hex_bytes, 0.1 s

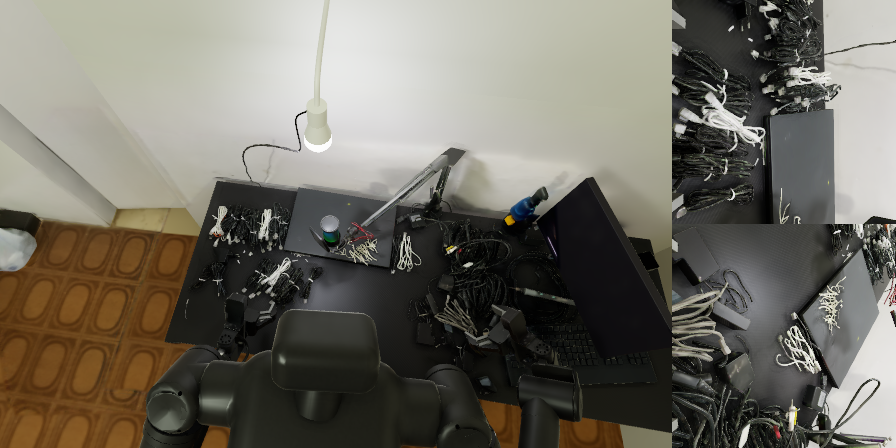R 416 1114 211, -48 65 59, 76 -2 65, 107. L -211 1142 276, 21 57 79, 97 -2 -24, 107. Camera 1261, 2 91 41, 100 -2 0

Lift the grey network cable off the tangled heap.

7798017DC86B7CC7AB000800800800800800800000
